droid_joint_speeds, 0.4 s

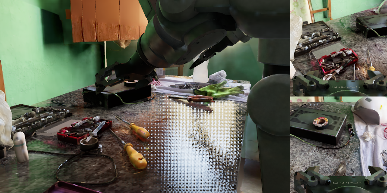R joints -87 32 25 132 66 -41 24, 423 -236 147, 70 23 -67, 30 -96 -1, 102. L joints 128 -70 -73 -136 -28 30 30, 306 335 166, 79 -23 -57, -29 -96 -2, 102. Camera -121 749 304, 61 -75 -25, -77 -63 0

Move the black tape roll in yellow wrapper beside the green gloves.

[1.05, -0.08, -0.95, -0.20, 0.49, 0.01, 0.46, 0.00, 0.00, 0.00, 0.00, 0.00, 0.00, 0.00, 0.00, 0.00]
